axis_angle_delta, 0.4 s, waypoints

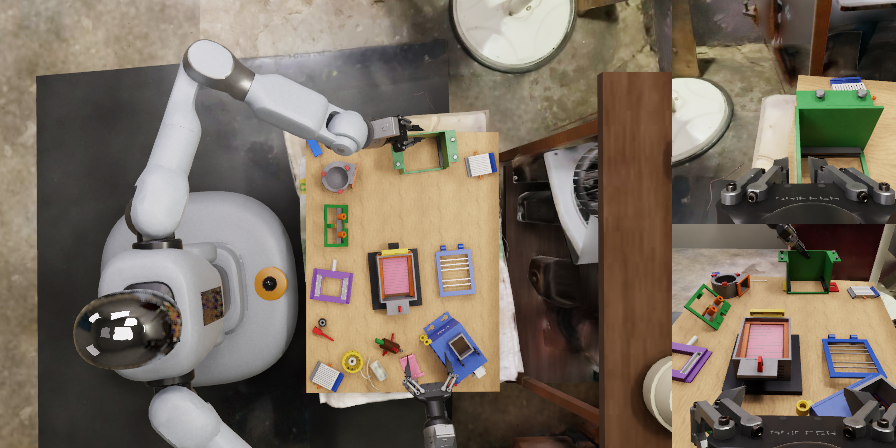R 576 -212 163, 2 84 -54, 100 -2 0, 92. L 642 351 98, 70 0 -71, 1 -100 1, 19. Camera 343 132 1992, 2 1 -100, 99 -12 2

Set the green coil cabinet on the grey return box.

right position: 0.0 0.0 0.0; rotation: 0.05 -0.88 -0.47 0.3; gripper: 9.2
left position: 0.3 0.0 -0.4; rotation: -0.97 -0.01 0.23 0.1; gripper: 0.0
